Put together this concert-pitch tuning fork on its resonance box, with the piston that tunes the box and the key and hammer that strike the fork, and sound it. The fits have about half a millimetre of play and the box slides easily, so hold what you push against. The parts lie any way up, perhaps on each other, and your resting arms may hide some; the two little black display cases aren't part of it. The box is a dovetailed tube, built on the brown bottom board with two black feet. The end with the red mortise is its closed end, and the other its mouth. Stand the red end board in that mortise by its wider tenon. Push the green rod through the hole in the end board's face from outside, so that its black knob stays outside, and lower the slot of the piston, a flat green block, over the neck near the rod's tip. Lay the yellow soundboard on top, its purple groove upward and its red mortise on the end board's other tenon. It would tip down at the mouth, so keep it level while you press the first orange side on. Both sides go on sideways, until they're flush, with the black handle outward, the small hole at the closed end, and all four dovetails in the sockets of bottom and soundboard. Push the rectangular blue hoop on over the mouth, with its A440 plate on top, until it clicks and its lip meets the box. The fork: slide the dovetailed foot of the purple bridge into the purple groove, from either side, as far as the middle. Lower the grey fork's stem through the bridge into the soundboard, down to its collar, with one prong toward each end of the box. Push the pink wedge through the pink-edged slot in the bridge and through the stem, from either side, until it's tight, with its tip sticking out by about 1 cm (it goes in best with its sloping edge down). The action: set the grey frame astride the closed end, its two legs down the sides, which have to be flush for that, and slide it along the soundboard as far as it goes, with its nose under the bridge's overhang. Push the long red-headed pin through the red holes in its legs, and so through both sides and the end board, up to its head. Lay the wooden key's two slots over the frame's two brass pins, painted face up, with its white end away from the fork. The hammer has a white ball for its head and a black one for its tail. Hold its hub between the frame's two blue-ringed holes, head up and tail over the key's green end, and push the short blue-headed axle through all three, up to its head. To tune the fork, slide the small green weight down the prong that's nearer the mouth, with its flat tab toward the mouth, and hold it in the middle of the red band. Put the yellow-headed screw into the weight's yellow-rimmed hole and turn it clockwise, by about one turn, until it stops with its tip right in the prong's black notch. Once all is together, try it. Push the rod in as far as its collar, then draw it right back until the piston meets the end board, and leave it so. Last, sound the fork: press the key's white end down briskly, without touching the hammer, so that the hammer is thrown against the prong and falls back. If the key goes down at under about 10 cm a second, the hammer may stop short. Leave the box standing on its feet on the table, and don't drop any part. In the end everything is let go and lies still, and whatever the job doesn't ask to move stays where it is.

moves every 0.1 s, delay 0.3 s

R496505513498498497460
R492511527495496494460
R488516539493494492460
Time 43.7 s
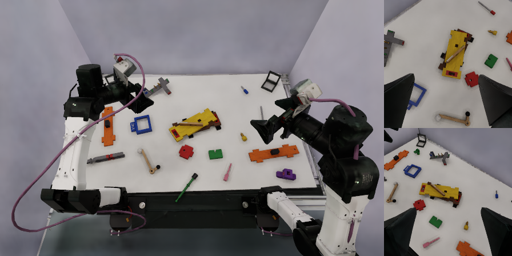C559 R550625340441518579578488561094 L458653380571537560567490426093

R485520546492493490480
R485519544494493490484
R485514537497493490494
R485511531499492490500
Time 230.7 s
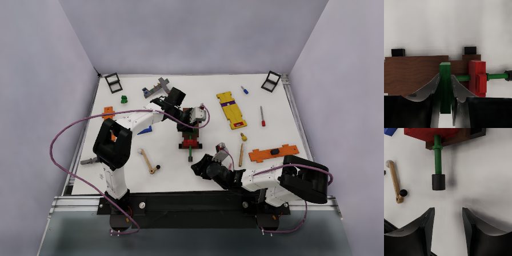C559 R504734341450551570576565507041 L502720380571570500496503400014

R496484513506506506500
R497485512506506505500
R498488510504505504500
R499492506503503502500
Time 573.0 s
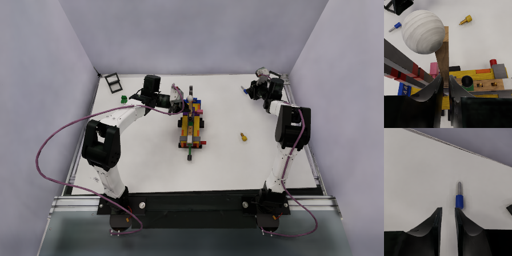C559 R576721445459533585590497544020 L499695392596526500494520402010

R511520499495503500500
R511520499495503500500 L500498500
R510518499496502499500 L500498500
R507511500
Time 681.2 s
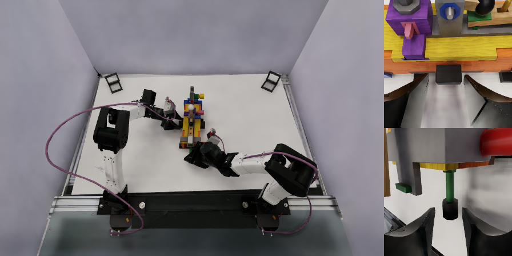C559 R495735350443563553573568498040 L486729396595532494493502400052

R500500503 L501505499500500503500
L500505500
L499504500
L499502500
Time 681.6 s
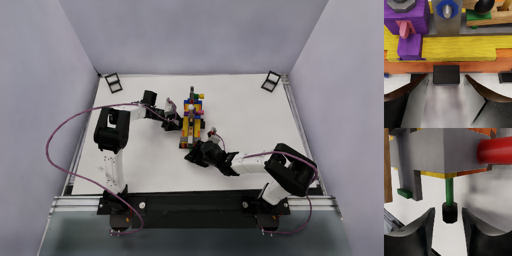C559 R496735352444562554573568498040 L487730395594533494493501400052

hold
hold
hold
hold
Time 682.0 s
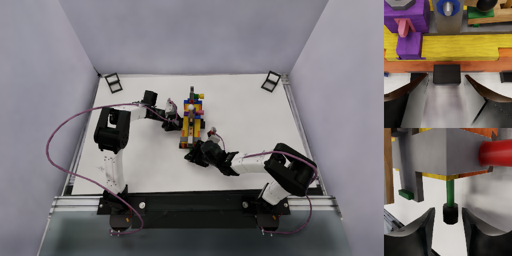C559 R496734352443562554573568498040 L487731395594535495494501400052

hold
hold
L501498501
L501498501
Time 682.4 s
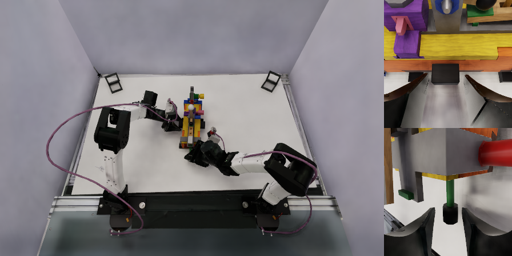C559 R496734352443562554573568498040 L487731395594535494494500400052

R500501500499500500460 L501498501501500500460
R500501499499500500460 L500498501501500500460
R500500499500500500474 L500498501501500500460
R500500499500500500481 L501498501501500500466
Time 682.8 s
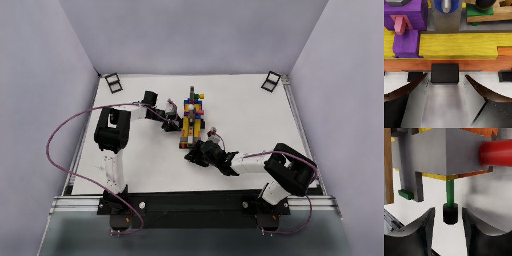C559 R496734352443562554573568498034 L487732395593535494494500400047

R500500500500500500481 L501498501501500500466
R501500500500500500481 L501498501501500500466
R501500502 L500498501
R502500503 L500499501
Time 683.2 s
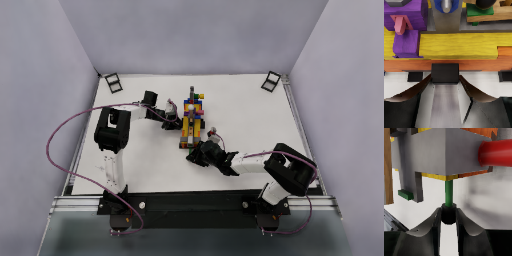C559 R496734352443562554573568498020 L487732395593535494494500400034

R502500506
R502500509
R502500511
R502500512
R502500511
R502500511
R501500508
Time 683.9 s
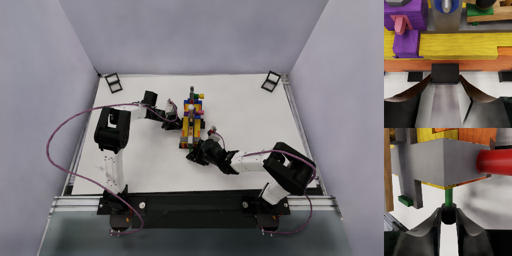C559 R496735354443562554573569498020 L487732395593535494494500400034

R501500506
R501500506
R501500505
R501499506
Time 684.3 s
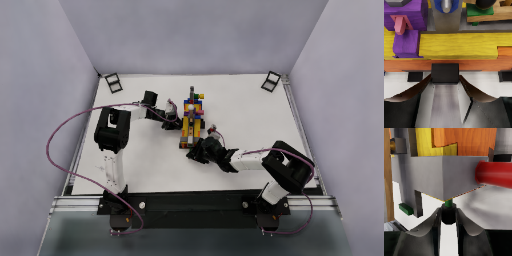C559 R496735355443562553573569498020 L487732395593535494494500400034

R501499506
R501499505
R501499505
R501499505
R501499505
R501499505
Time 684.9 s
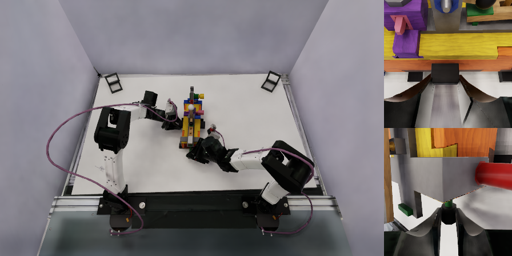C559 R496735355442563553573569498020 L487732395593535494494500400034

R501499505
R502499505
R501499500
R501498495
R501498488
R501499481
R502499477
R502499471
R502499472
R502499473
R501498475
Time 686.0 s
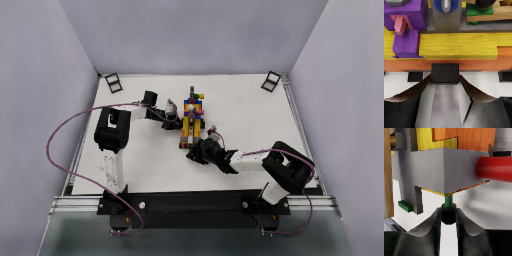C559 R496735354445562555574568497020 L487732395593535494494500400034

R501498476
R501498477
R501498477498499502490
R501498478498499502490
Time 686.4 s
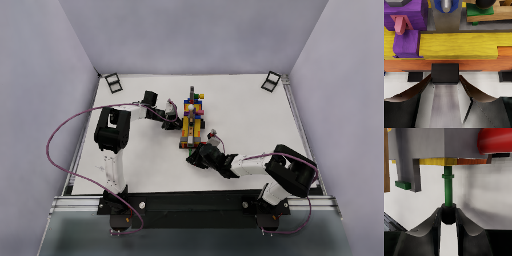C559 R496735350446562556574567498020 L487732395593535494494500400034

R501498478498499502490
R501498479498499502490
R502498480499499502490
R502498483499498502490
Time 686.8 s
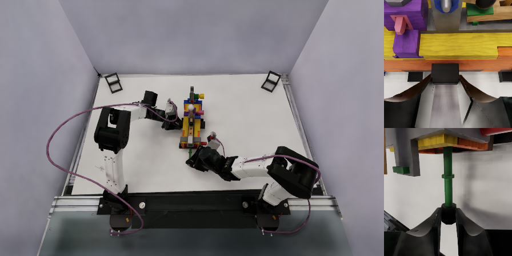C559 R496735346446563556574567497020 L487732395593535494494500400034

R502498485499498502490
R502498488499498502490
R502498488
R502498488499499502490
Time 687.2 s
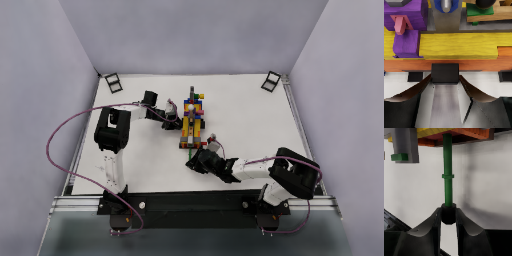C559 R495735344446563556574567497020 L487732395593535494494500400034

R501498489
R501499494
R500500496
R500501496
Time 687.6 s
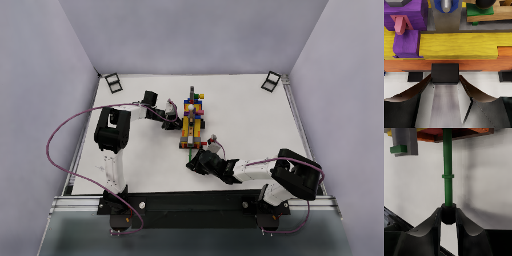C559 R496734343445562556574567498020 L487732395593535494494500400034

R499501496
R499501496
R499501497
R499501497
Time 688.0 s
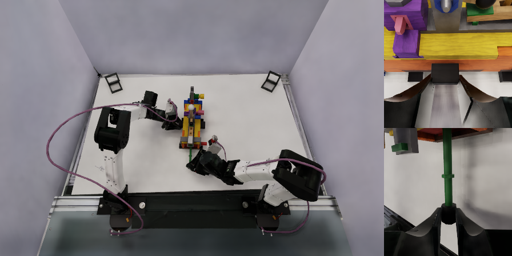C559 R496734342445562556573568497020 L487732395593535494494500400034

R499501497
R499501497
R500501498
R500501498
R500501498
R499501498
R499501498
R499501498
R499501498
R499501496
R499501494
R499501493
R499501492
R499501493
R499501494
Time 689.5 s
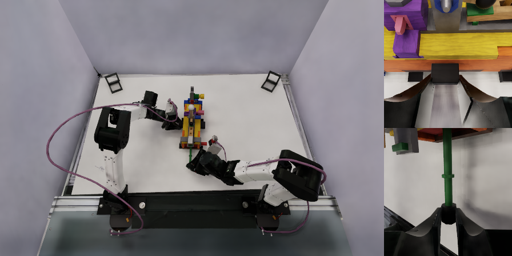C559 R496734342445562557573568497020 L487732394593535494494500400034

R499501494
R499501494
R499501494
R499501495
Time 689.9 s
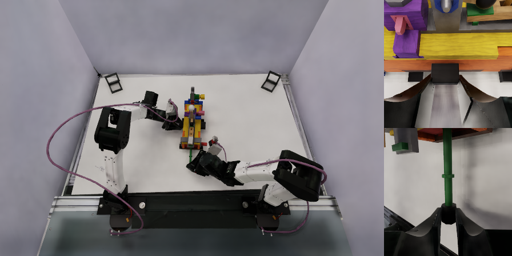C559 R496734342446561557573568497020 L487732394593535493493500400034

R499501495
R499501495
R499501495
R499501495
R499501495
R499501495
R499501495
R499501495499498500521
R499501495499498500521
R499501495499498500520
R505502508501503499500
R508504515502507498500
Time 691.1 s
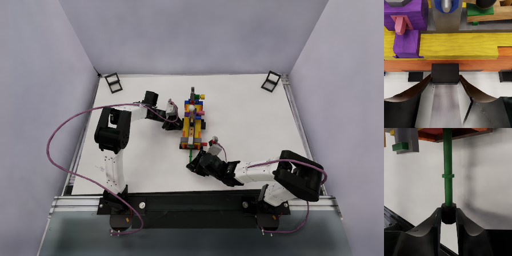C559 R495734338442562553572569499038 L487732394593535493493500400034

R508504514502506497500
R507503514502506498500
R506502514502505498500
R504502511502504498500
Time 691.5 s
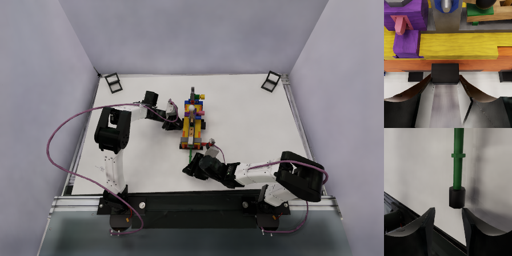C559 R494734336440562550572570500040 L487732394593535493493500400034

R506494503
R509486495
R512477490
R514471487
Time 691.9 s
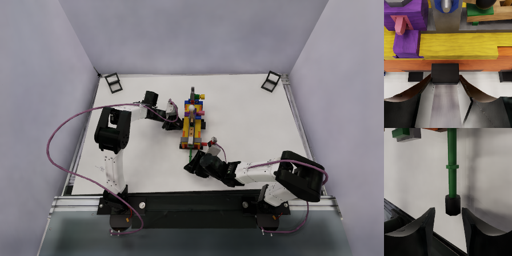C559 R495734339442562553572569498040 L487732394593535494493500400034

R512471494496504498500
R508472500490507497500
R501468511485511497500
R498463518481514498500
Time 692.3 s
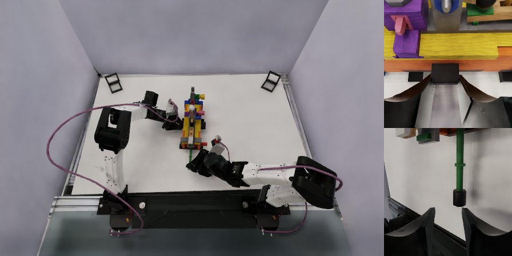C559 R499726338442559556571571499040 L487732394593535494493500400034

R499465521478516499500
R501472518475516498500
R502481514474516497500
R502483513473516498500
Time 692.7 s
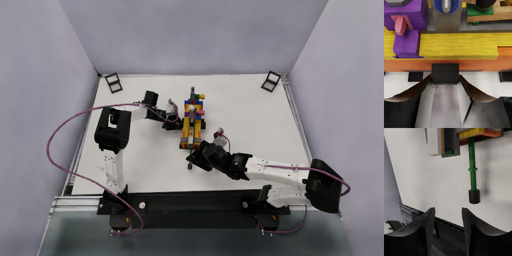C559 R498714344448564556570570485040 L487732394593535494493500400034

R501486513474516499500
R501489513474516500500
R502494505479512500500
R501497503480511500500
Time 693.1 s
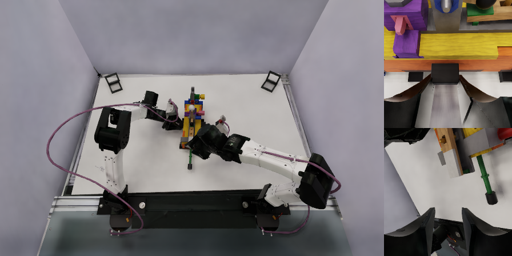C559 R498706352457574552565565460040 L487732394593535494493500400034

R500498502482510500500
R498496506483510501500
R498496504487508501500
R499497501488507501500
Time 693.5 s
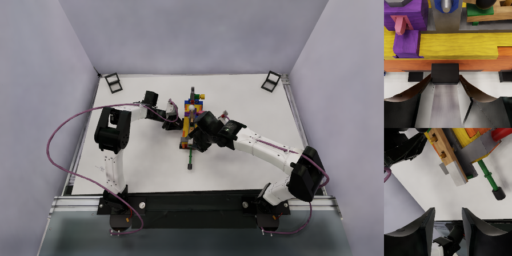C559 R498704357464582544558557441040 L487732394593535494493500400034

R499497499489506501500
R497496502489506502500
R497497504489506502500
R497497504489506502500
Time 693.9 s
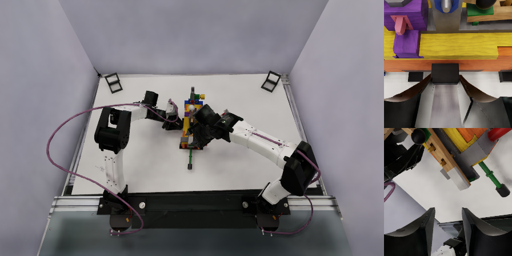C559 R498704361467586539552550431040 L487732394593535494493500400034

R497497502489506501500
R497496499491504501500
R498496496493502501500
R499496494495501501500
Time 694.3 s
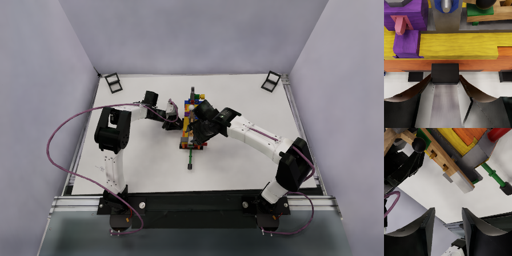C559 R498704364469589534547546424040 L487732394593535494493500400034

R499496494496501501500
R498496495496501501500
R498496495496501501500
R498496496497500501500
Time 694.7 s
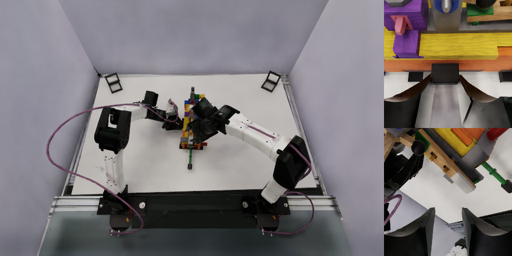C559 R498704364470590533546544423040 L487732394593535494493500400034

R498498497
R499500498
R499501499
hold
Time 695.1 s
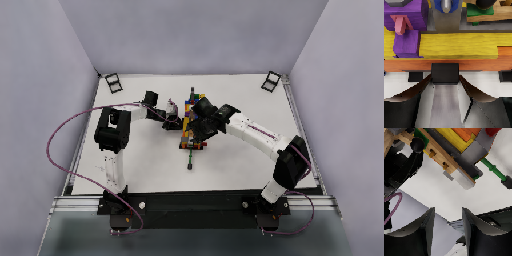C559 R498703363469590531545542421040 L487732394593535494493500400034

hold
hold
hold
R501500501500500500460
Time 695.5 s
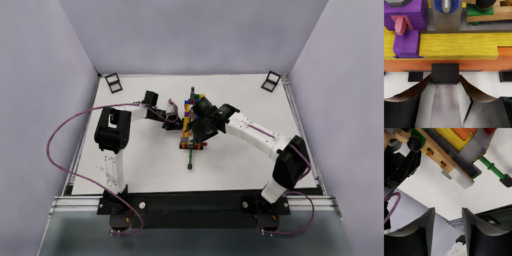C559 R497703363469590529545541421040 L487732394593535494493500400034

R502500503500500500460
R503500504500500500474
R504500505
R504500504
R503500503
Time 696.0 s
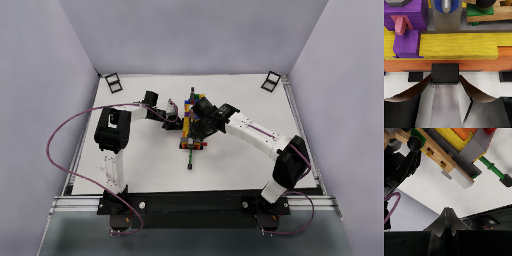C559 R497703363469590529545541421000 L487732394593535494493500400034

R502500501
hold
R502501501
R502501501
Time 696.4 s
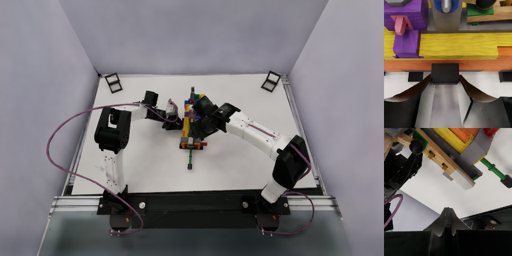C559 R498703364469590529544541420000 L487732394593535494493500400034

R502501501
hold
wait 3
R500516500
R500530500
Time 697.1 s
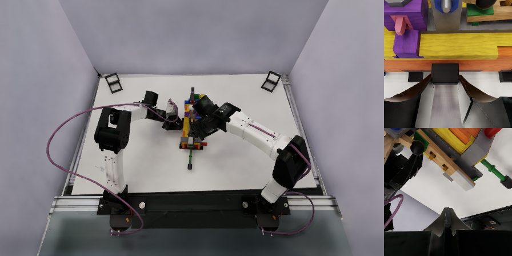C559 R498703364469590529545541421000 L487732394593535494493500400034

R500545500
R499553500
R496551503
R494548506503500503500
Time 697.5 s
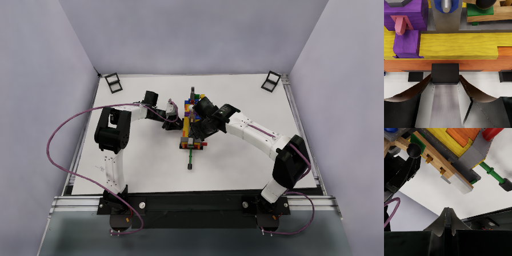C559 R499707363470591529545540420000 L487732394593535494493500400034

R494533506504500503500
R499534503 L502500499
R506518499499501495500 L504500497
R509502497498502493500 L505499497
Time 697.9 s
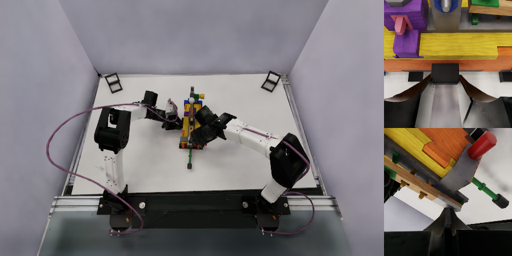C559 R498717364466589529544543421000 L487732395593535494494501400034

R511490496497502492500 L504500497
R510478497498502493500 L504500497
R508470498499502495500 L504500497
R507469498500501496500 L504500498
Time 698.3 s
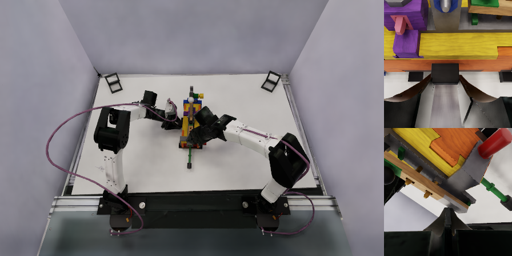C559 R496716365464588531544545422000 L486732395593535495494501400034

R508473497500501496500 L503500498
R508477497500501497500 L502500499
R508486497500501497500 L502500499
R507492498501502497500 L502500499
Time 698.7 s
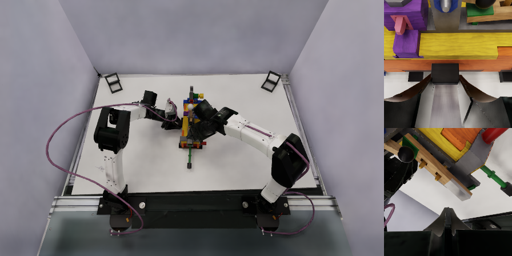C559 R496708365466589529544543421000 L486732395593535495494501400034

R506496499501502498500 L502500499
R504496500 L502500499
R503495501503502499500
R503494502503502499500 L502500499
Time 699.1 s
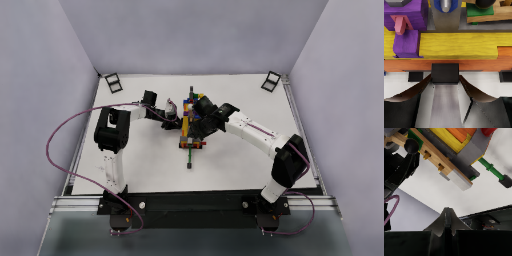C559 R498704364468591527545540420000 L486732395593535495494501400034

R502494502
R501494501
R500494500
R500495500
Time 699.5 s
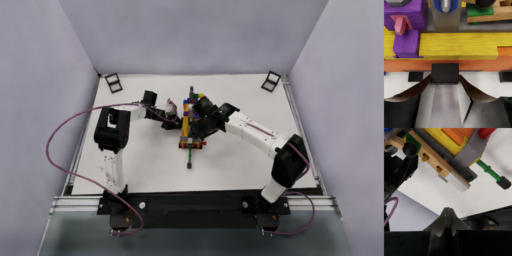C559 R498705364470591528546540420000 L486732395593535495494501400034

R499497500
hold
hold
hold
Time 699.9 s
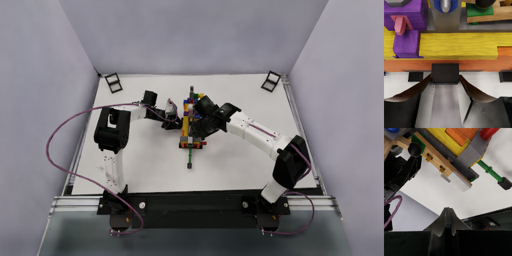C559 R499703364470590530545542421000 L487732395593535495494501400034

hold
hold
hold
hold
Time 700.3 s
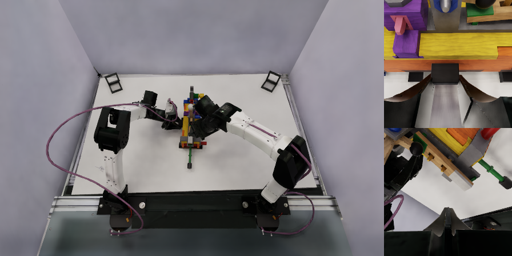C559 R499702364469590531544542421000 L487732395593535495494501400034

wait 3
R500502500499499500540 L500500499499500499522
R500502500499499500540 L500500499499500499522
R500502500499499500534 L500500499499500499522
L496501499
R499502499 L493502500497498500500
R499502499 L493502499497498500500
R499502499 L493502499497498501500
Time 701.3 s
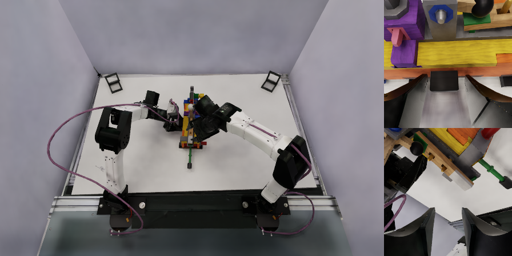C559 R499702365469590531544542421040 L489731395594535494492503400055

R511492496 L485499500497498501500
R522482492 L477496500497498501500
R522481492 L479495500
R532475493 L478491500
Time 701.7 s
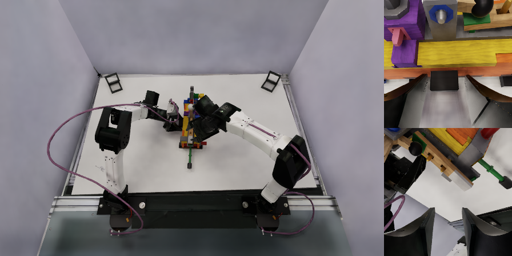C559 R499703364469590530544541420040 L489731395594534494492503400055

R538475492 L478489497
R532482493 L484490496
R535486492 L482488496
R532493491 L484488495
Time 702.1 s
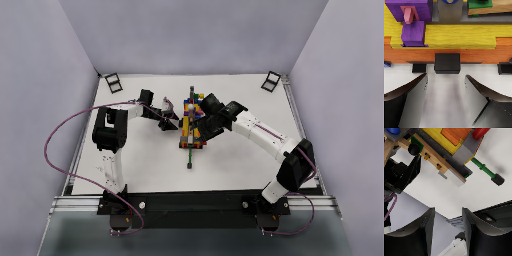C559 R504699363469591529544541420040 L482730396594535495495500400055

R533496491 L485487495
R527500491 L488489495
R523501490 L490491494
R520503490499498498500 L491493494
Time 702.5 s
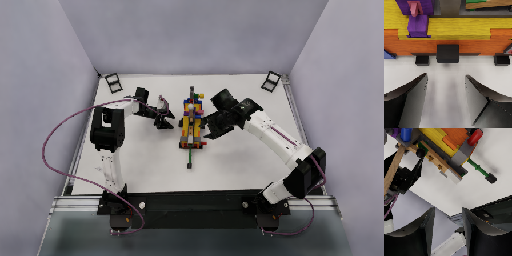C559 R514692363468590531543543420040 L477726397594535495495501400055

R520503492 L492492495
R519502492 L492492497
R517502492 L492493497
R516503493 L493494496
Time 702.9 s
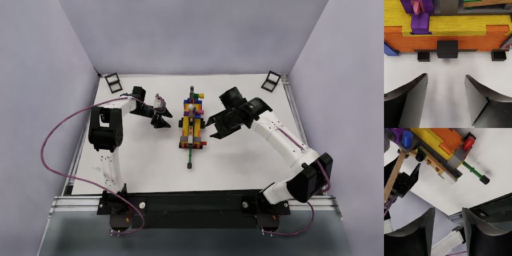C559 R519691362468590531544543421040 L474725397594535495494501400055

R515503493 L493494496
R515503493 L494495496
R512504493 L495496496
R510504493 L496497497
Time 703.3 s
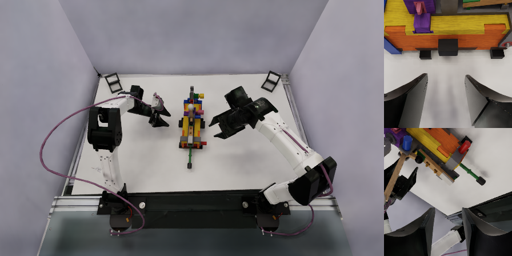C559 R523689361468590531544543421040 L472723397594535495494502400055

R507505494 L497498497
R506506494 L498498497
R506506495 L498499497
R506506495 L498499497
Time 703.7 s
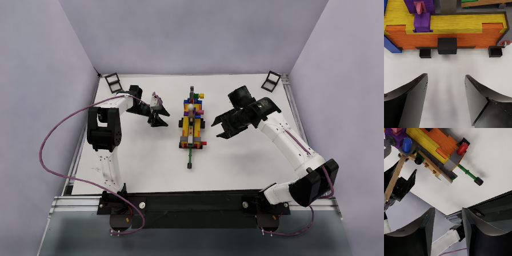C559 R524689361468590531544543421040 L472722397594535495494502400055

R505504496 L498499498
R502501498
hold
hold
